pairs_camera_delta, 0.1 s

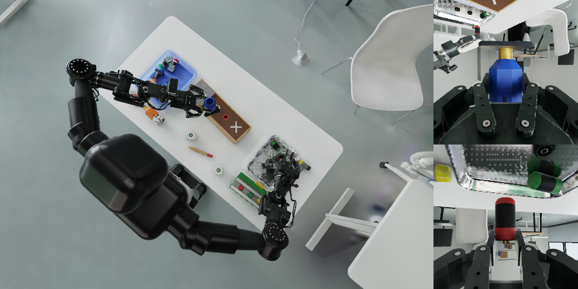R 342 42 1226, 39 -67 63, -89 -44 8, 25. L -31 -165 1095, 94 14 32, 8 -98 18, 50. Camera 1316, 0 -18 -98

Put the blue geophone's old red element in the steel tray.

R: position x=+3 y=+4 z=+18 rotation rx=+0.3 ry=-0.1 rz=+0.0 grip=-25 | L: position x=+0 y=+0 z=+0 rotation rx=+0.0 ry=+0.0 rz=+0.1 grip=-42
